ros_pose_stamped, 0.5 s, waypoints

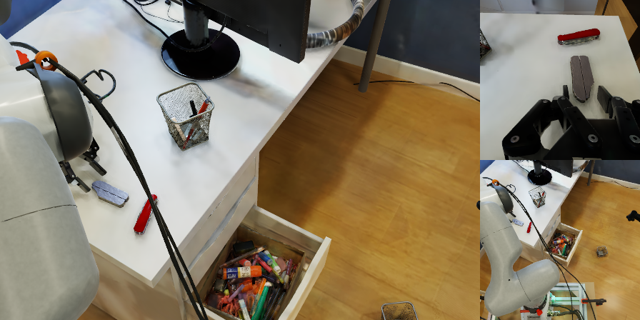R 515 213 24, -32 -70 -64, -91 41 0, 46. Camera -94 -152 900, 62 6 -78, 10 -99 0
pose: {position: {x: 0.5152, y: 0.2133, z: 0.0242}, orientation: {x: 0.490, y: -0.761, z: 0.231, w: 0.357}}
gripper: {position: 0.0462}

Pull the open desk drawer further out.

pose: {position: {x: 0.5186, y: 0.2130, z: 0.0666}, orientation: {x: 0.490, y: -0.763, z: 0.226, w: 0.355}}
gripper: {position: 0.0199}
